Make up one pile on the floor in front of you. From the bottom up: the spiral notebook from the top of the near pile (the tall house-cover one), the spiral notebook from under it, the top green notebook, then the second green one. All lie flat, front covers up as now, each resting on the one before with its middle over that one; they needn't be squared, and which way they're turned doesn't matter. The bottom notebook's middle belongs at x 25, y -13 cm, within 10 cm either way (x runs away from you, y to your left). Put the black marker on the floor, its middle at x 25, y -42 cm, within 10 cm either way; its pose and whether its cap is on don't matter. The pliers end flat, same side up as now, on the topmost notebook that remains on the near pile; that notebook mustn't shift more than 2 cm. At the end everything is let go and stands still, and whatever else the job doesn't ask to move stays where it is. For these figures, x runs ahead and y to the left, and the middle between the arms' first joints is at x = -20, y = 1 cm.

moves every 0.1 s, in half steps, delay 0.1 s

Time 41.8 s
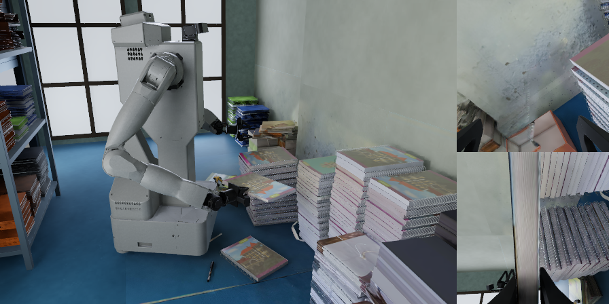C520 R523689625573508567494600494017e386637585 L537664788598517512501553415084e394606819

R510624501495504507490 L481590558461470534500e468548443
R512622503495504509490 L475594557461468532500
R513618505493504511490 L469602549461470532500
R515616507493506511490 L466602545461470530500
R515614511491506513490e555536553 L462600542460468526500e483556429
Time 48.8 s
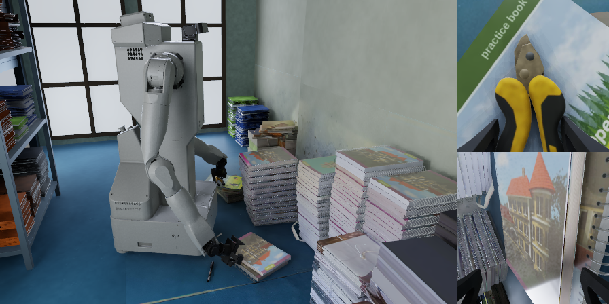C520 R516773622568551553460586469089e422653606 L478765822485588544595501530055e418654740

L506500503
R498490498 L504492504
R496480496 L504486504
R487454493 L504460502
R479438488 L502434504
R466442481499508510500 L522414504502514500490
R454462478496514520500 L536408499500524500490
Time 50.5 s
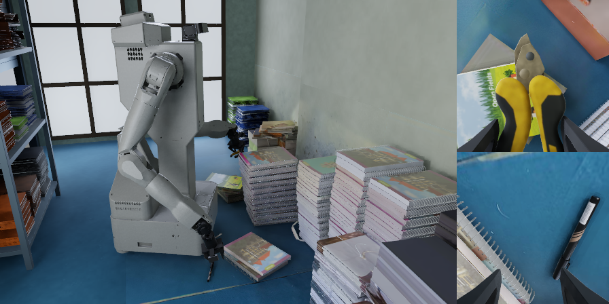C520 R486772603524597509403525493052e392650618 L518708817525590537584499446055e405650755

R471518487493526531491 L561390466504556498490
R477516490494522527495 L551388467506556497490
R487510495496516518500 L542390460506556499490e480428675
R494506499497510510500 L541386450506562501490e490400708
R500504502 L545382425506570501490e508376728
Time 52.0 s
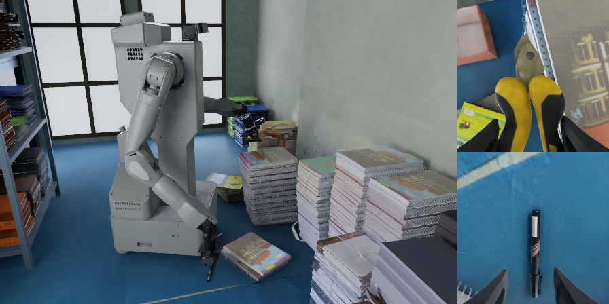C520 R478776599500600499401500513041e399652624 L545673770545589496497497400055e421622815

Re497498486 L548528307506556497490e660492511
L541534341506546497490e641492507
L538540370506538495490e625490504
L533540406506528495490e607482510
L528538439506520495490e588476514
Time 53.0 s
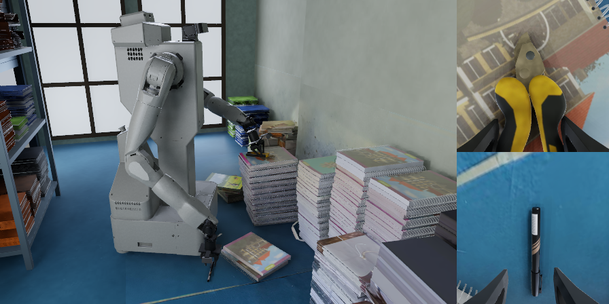C520 R479776600500600500401500513041e399652623 L550685738541589483466497406055e450616820

R500498496 L510492503
L508494503
L508494501
L506494499
L504494500
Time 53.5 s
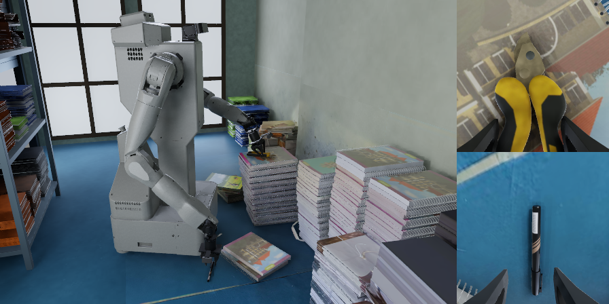C520 R479776600500600500401500513041e399652622 L551685739542589484467499406055e450616820

hold
hold
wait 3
R498512502506500499500 L502500500500500498514
R496524504510500499500
R493546507516498498500 L500496498498500500523e517478514
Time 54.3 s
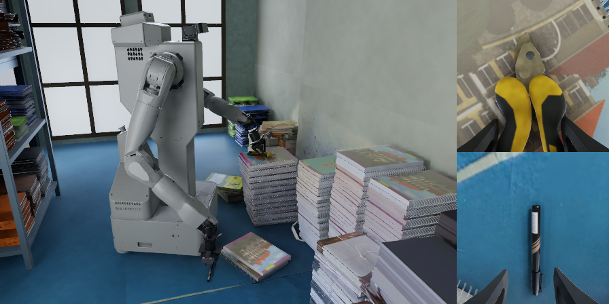C520 R478778601500600502401500513041e399652622 L552684740544589485467500406060e451616821

R497558508522498496500 L496494498500500502514e522472518
R500550502516500498500 L501472506502500500513
R504536496506500499500 L507452511502500498508
R508522499 L496442518502500500496
R506516501 L485440534506500503495e512432543
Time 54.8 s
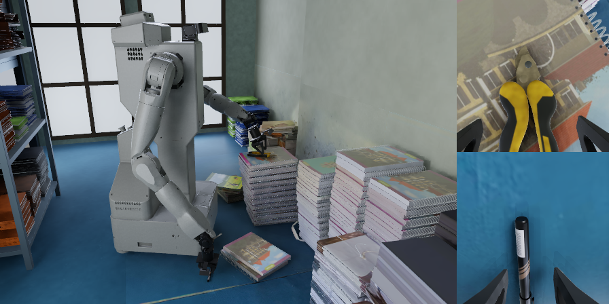C520 R476789602502599513401500513041e408654620 L553678739544588484468499405082e454610824

R504512504 L473454579516498504474e504400560
R500510502 L471466619522496504478
R502504502500498500460 L467476644527492506466
R504502504500498500460 L454488651529492509479e482362560
R502500504500500500474 L448500648525488512466e483362550
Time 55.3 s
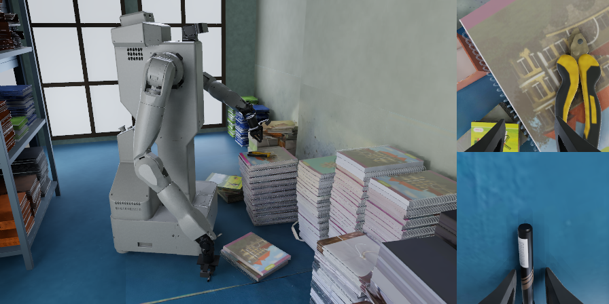C520 R477791602502599513401500513017e410654619 L548668759542591497471510405037e453590835

R502500502500500500492 L446506650523484512479e486366542
R502500502502498500492 L446524650521478512480e487384531
R502500502502498500492 L444542646517474512492e488406521
L450562629509468511500
L458570608503464508500
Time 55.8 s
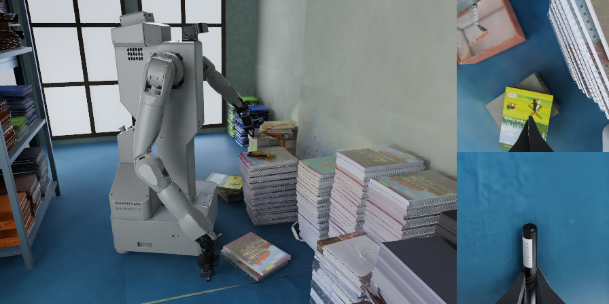C520 R477791602502599514401500512009e411654619 L538672789533593516486521403000e451568843

L456590587497460508500
L449604581495458511500
L458610566491454509500
L465612552489454507500
L475612535488452505500
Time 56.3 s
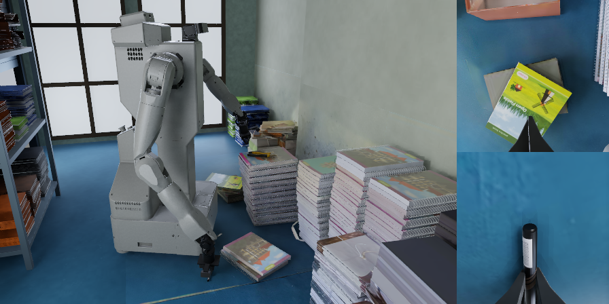C520 R477791602502599514401500512009e411654619 L530694810520596522522517404000e448573842

L478614522486450503500
L486616503484450502500e474618460
L493616495484448502500e473624450
L498626482480442502500e478636436
L497640470478436502500e484644419
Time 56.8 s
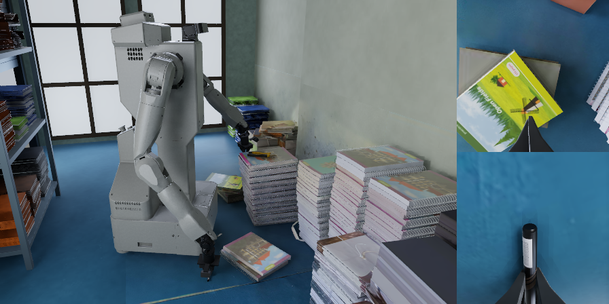C520 R477791602502599514401500512009e411654619 L530717815512598517558507419000e445595834

L504648461476432500500e487652403
L512654455474426498500e493660382
L522658452474422496500e499662363
Re497498490 L519668450472418499500e509664342
Re497498488 L511672449472424499500e516656334
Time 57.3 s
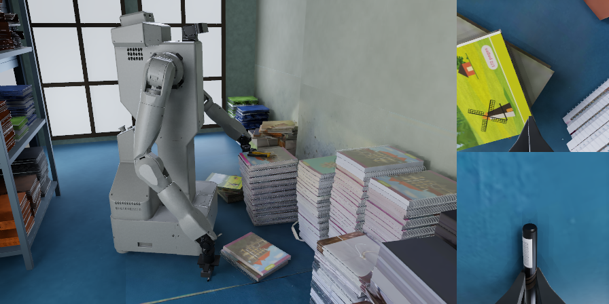C520 R477791602502599514401500512009e411654619 L532738811508599508583498444000e444618820

L505674447474430500500e526646327
L495666450478444500500e534628334
L488656455482456502500e542608345
L480636458486470503500e541586365
L476614460490480505500e538564390
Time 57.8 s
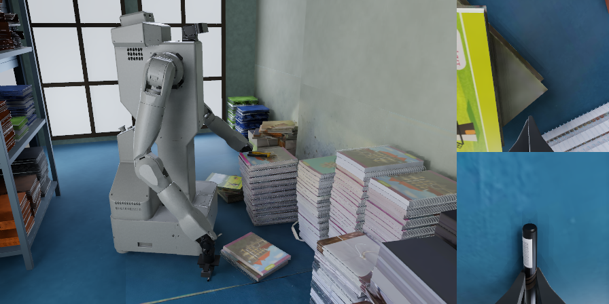C520 R477791602502599514401500512009e411654618 L535758810509600502595492470000e447635801

L479578466492488505500e527540425
L487540473494496503500e513520463
L499510486
L503496512
L501496514
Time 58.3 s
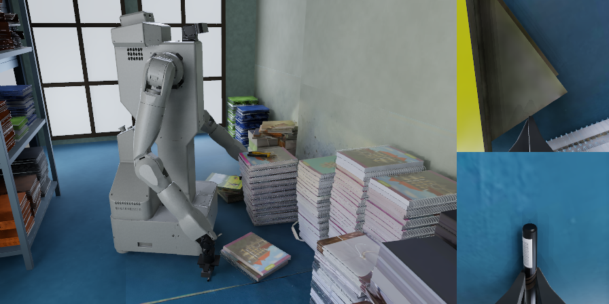C520 R477791602502599514401500512009e411654618 L533771803507600497597493477000e451643788

L497500508
L496500504
hold
L498500504
hold
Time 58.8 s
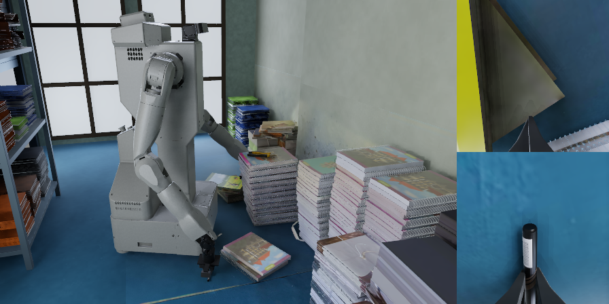C520 R477791602502599514401500512009e411654618 L533770804507600497597493477000e451643788

hold
hold
R500494500 L490500503
R500486498 L480498506
R507460491 L463504512
R511440485 L455510516
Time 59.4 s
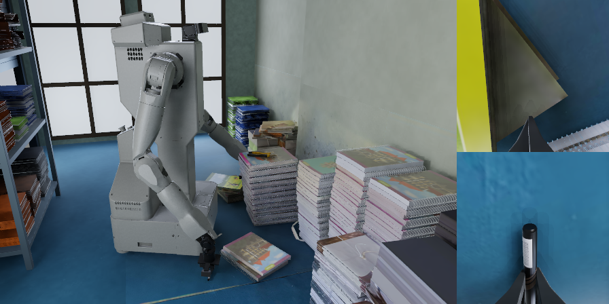C520 R478789602501599514401500512009e409654618 L531770805507600498597492476000e449642789

R532444461495510492492 L451510517e462504500
R551456441493518487492 L455506514e460504498
R573476423492526481492 L447506511
R594490411492530475492 L436510508
R607494403490534475492 L425512513501500508500
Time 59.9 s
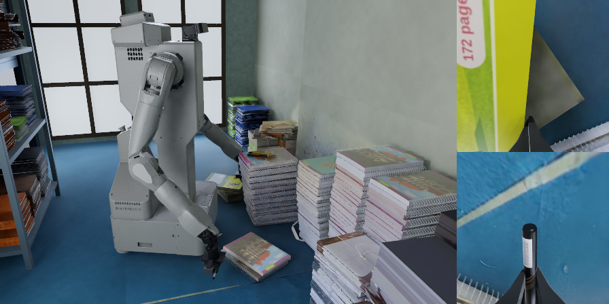C520 R488779589513599509404511526009e407653616 L526769808512599497597488477000e442642791

R608494407490534475492 L420512522503500510500
R602498414492532475492 L430512523503500510500
R595500419492530477492 L442512522505500510500
R573506439494524482492 L454506518505500512500e480502496
R556512455497518488492 L461500514505500512500e482502496
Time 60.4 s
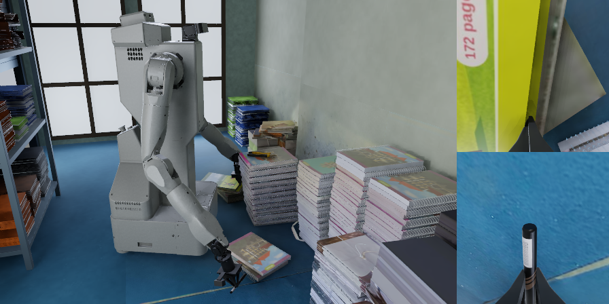C520 R512779566535593493420534549009e425654613 L519769809512599496597487477000e435641793

R532520479499510494492 L467488507503500508500
R515524491 L478474502
R504528498 L469448507500498502514
R500530500 L463426512502496498505
R504524502 L429436513500492478510
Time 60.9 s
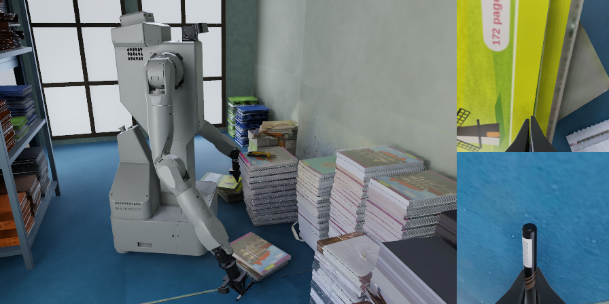C520 R517785561538592489425538555009e439653610 L515761810509600498597491478003e427639796

R510518501 L394454510501488464506e333458502
R512508501 L356466508499482452518e299452475
R510500499 L321470501498478442513e272444449
R506496499 L295468499497472428517e256436427
L276460511498468418511e252430403
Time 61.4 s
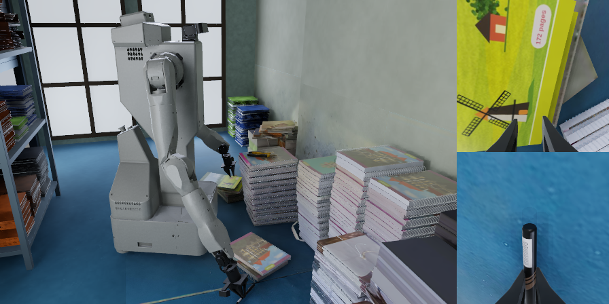C520 R518789561538592489425538555009e447651608 L503754813530596499594471484024e405632798

L255456521501464409514e260430380
L235454525501460401510e276436359
L223458524503458401513e305448348
L215464523501458405509e343464346
L229476522502462417508e388482358
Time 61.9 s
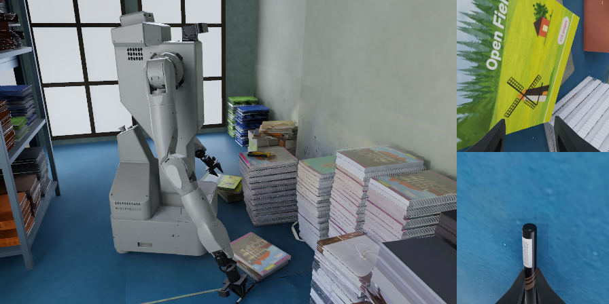C520 R517789561538592489425537555009e446651608 L481750815567574504575433497045e380628785

L251480518503466425505e428500376
L282492511502472438505e462512399
L311504502499476452500e488524421
L353524496499482468500e517534442
L403542493498488482500e541544464
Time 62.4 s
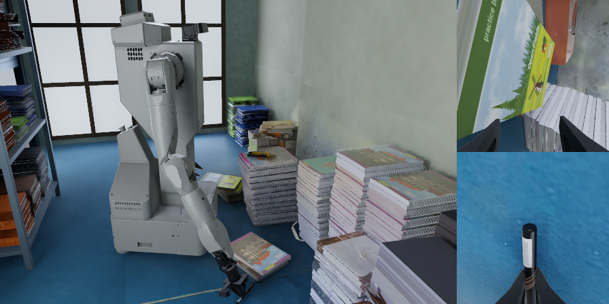C520 R518789561538592490425537554009e446651608 L445748819589542518542409505052e371628769

L471558491497494494500
L518556496
L533556505
L523552508
L513538505
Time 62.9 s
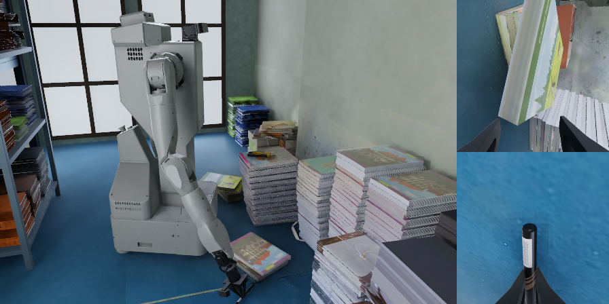C520 R517789561538592490425537554009e446651608 L437761818591537521536407507052e386640765

L510530501
L506526501
L504522502
L516508500
L512500501e500500500
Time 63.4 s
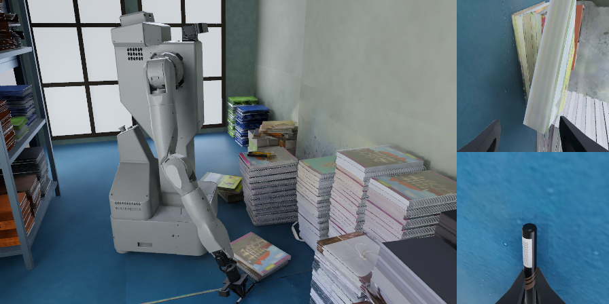C520 R517789561538592490425537554009e446651608 L437767818590537521537407508052e403647767

hold
L494500503
L494500503
L496500500
hold
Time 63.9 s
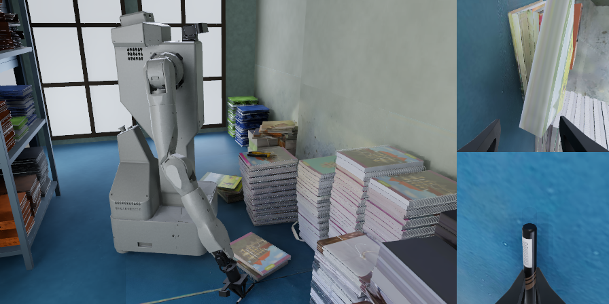C520 R517789561538592490425537554009e446651608 L438767818590537521536407508052e403647767

hold
hold
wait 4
R500500500500500500514 L507498505
R500502500500500500505 L511496511
R500496500500500500515 L524496518
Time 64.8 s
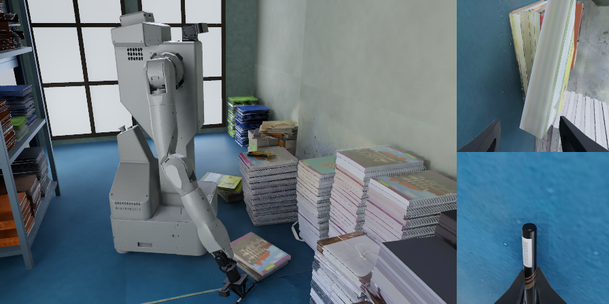C520 R517789561538592490425537554013e446651608 L439767818590538521537407508052e403647767

R502492500500500500510 L532498521
R502474498500500500513 L542500520
R496460498500500500508 L550504515
R495442507497498494505 L551506511
R487458513 L535504507
